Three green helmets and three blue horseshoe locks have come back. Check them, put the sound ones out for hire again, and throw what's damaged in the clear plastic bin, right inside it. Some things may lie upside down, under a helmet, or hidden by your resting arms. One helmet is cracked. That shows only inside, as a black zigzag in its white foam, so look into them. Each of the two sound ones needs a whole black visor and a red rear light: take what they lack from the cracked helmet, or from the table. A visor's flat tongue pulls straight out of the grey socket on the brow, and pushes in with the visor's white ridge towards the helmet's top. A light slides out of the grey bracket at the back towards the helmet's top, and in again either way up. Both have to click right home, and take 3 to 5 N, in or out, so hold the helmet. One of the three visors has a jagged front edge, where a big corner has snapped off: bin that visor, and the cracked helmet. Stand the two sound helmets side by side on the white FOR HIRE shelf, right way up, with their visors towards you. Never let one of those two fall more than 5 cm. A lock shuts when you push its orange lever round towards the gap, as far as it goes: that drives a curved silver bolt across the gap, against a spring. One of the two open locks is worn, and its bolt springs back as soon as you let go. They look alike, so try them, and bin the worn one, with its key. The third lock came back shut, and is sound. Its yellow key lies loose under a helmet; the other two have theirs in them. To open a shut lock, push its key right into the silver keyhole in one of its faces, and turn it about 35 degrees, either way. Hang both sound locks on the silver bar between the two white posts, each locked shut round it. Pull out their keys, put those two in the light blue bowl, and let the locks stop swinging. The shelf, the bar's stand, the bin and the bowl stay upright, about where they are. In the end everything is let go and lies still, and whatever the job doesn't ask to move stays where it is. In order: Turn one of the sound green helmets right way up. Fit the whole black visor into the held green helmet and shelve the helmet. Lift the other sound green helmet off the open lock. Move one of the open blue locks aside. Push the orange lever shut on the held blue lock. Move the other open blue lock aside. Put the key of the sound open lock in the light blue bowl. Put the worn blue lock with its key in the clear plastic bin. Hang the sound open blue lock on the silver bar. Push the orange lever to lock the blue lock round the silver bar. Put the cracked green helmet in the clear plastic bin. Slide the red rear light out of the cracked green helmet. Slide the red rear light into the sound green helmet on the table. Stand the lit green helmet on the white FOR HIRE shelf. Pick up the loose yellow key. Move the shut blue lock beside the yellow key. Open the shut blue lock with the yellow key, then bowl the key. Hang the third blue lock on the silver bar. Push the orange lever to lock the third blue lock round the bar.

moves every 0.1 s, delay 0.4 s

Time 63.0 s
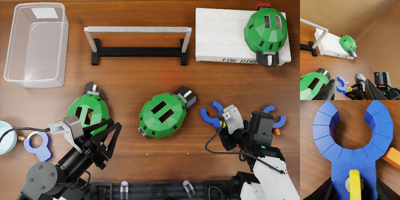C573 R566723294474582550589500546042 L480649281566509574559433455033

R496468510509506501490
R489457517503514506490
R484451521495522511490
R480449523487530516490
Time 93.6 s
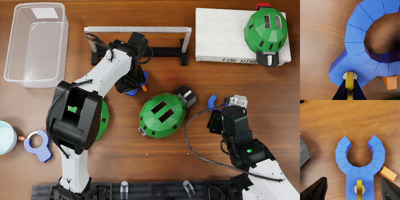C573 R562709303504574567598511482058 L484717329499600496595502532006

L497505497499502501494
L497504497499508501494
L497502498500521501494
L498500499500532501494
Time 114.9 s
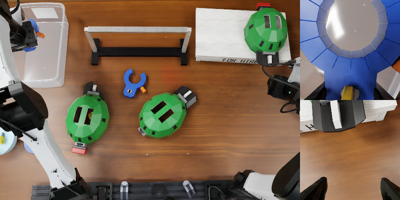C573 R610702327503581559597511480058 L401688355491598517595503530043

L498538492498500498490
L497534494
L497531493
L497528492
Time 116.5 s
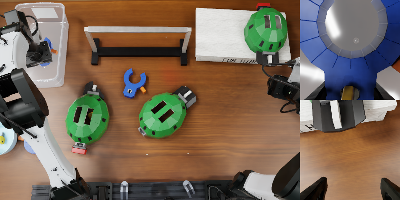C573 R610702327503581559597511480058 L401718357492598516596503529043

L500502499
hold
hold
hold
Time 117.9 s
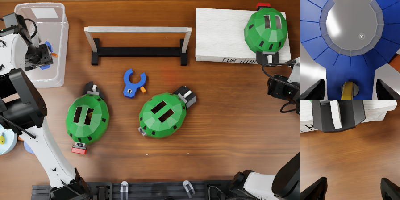C573 R610702327503581559597511480058 L400721356494599515596502529056

L498469503505500502500
L500452500504500502500
L501435498504500502500
L500419501506500502500
L500412503507500503500
L513422500509502502500
L525435498510504502500
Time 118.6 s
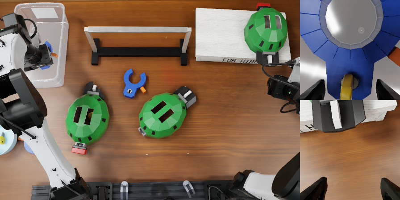C573 R610702327503581559597511480058 L401719353495599511596501529056

L547453493512507501500
L567469488513510500500
L579483486515512499500
L580489483515512498500
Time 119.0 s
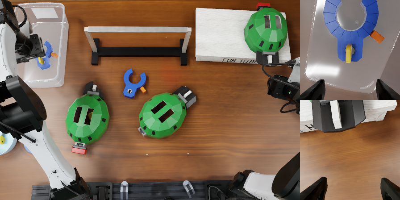C573 R610702327503581559597511480058 L402699352494599514596501529056

L577495479516512498500
L575499478517513498500
L574504475517514497500
L573508474517514497500
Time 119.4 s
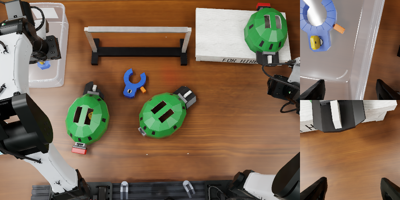C573 R610702327503581559597511480058 L421693349496596528599499517056

L571511473517515497500
L570514472517515498500
L567514473517514498500
L566515473516513499500
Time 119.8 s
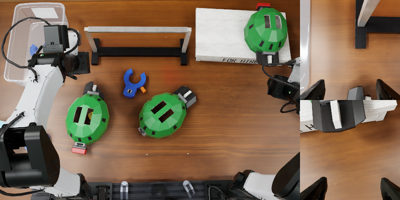C573 R610702327503581559597511480058 L442695344502589546600497502056

L553517476512510500500
L541519480508507501500
L521517487503502502500
L509520490498499504500
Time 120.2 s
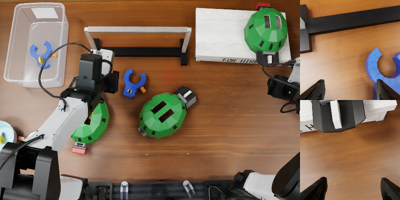C573 R610702327503581559597511480058 L470703336518575564597496477056

L501513494497497503500
L500505497499498502500
L500501498
L501501498
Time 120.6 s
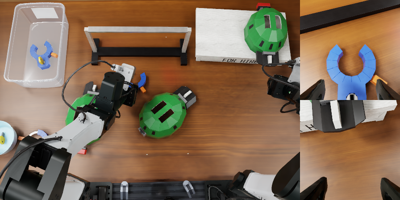C573 R610702327503581559597511480058 L483708331526568568594498467056

L501501498
L501501498
L501501498
hold
hold
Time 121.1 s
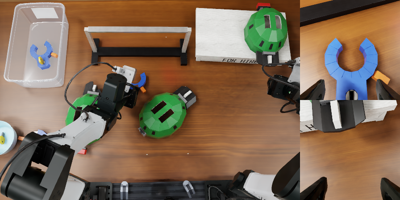C573 R610702327503581559597511480058 L483710330524570567594499467056

hold
hold
hold
L500503499499500500500
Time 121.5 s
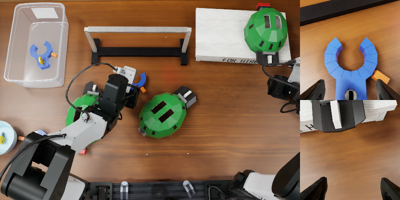C573 R610702327503581559597511480058 L483710330523570568595500468056

L500506498498500501500
L500514496496501502500
L500520494494501503500
L498524493492501503500
L498525493492500503500
L498520494494500502500
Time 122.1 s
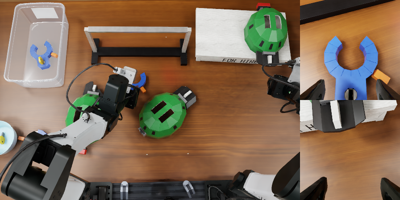C573 R610702327503581559597511480058 L483711330522571567595500469056

L499515496495500502500
L499507497497500501500
L500504499
hold
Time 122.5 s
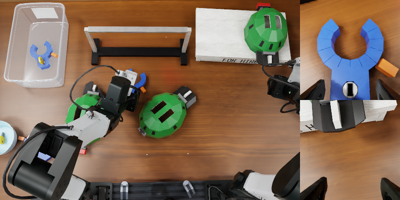C573 R610702327503581559597511480058 L483719328520576562595501468056

hold
R493496501 L500501500499501500460
R485492503500499501500 L500501500499501500460
R467481506501498501500 L500501500499501500460
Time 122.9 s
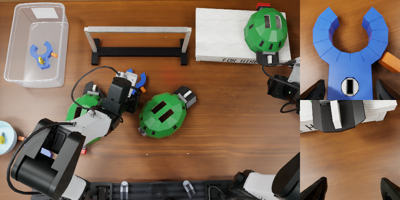C573 R610702327503581559597511480058 L483721327519578560595501468056

R451470510503497501500 L500501500499500500460
R442458514506497501500 L500501500499500500460
R441456514506499502500
R441457513505500502500
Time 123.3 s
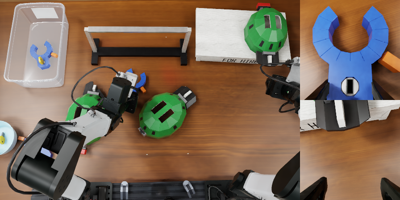C573 R607702327501582558598511482058 L483721327519578560595501468042

R441458513505501502500
R442457513505501502460 L501495502501500499490
R443457513505502503460 L501491502503500499490
R443457513505502503473 L504481504505500495490
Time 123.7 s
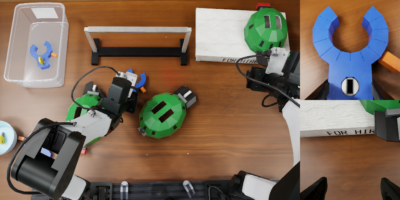C573 R586692331494580560599513493058 L483721327519578560595501468042

R443459513505502503490 L507471505506499491490
R443464513503502503495 L516463507505498481490
R443467513502502502500 L525456510505497472490
R445468514502502502500 L533454511503497464490
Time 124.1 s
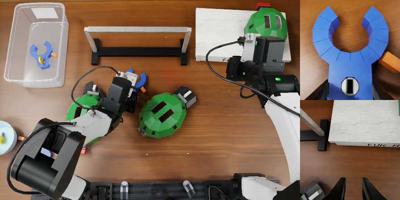C573 R564679336489577563599514500017 L483721327519578560595501468042

R447468514503502502500 L537452513502496459490
R462475511503503502500 L538450513501496457490
R474482508502503501500 L539451511499496456490
R490491505501504500500 L537454507497497456490
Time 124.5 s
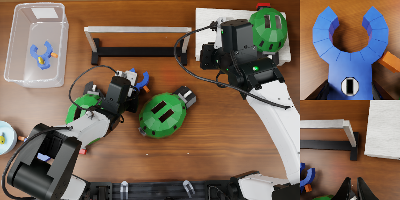C573 R541666340483574565598516507009 L487717326529576559594487470042

R497495503500504500500 L536460504495498456490
R501499501500504500500 L535469499492499457490
R501499501500503500500 L534476495489500458490
L534480492487500459490
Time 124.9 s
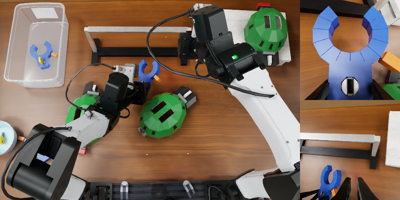C573 R527659344480572566598518510009 L498706330553558562583451475042

L535479492487501459490
L532481494488501460490
L529483497488500462490
L523485507489500469490
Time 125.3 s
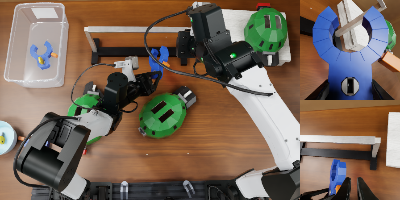C573 R527658344482572567598517508009 L508697334570531564555419478042

L517480518493499475490
L508474523498497483490
L504476519501498489490
L501478513504499493490
